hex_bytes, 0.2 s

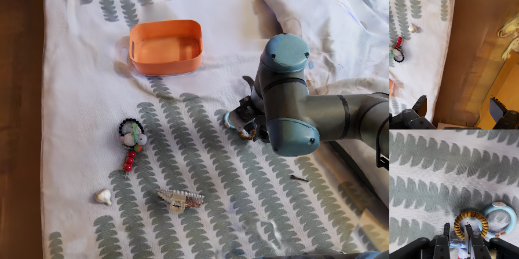R 156 713 323, 0 100 -1, -54 1 84, 23. L -383 330 87, -19 88 44, -92 -2 -38, 88. Camera 760, 0 91 42, 100 0 0

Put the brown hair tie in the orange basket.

81580281A800800800BC9800800800800800800000
